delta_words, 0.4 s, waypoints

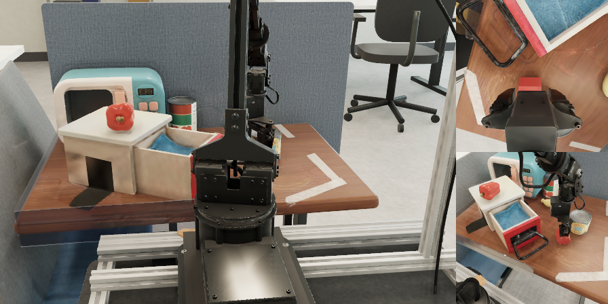R 51 315 828, 0 100 2, -55 -2 84, 53. Camera 379, 0 38 93, 100 0 0

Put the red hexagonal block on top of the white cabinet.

R right 5 down 41 near 1 tipaway 0 open 1
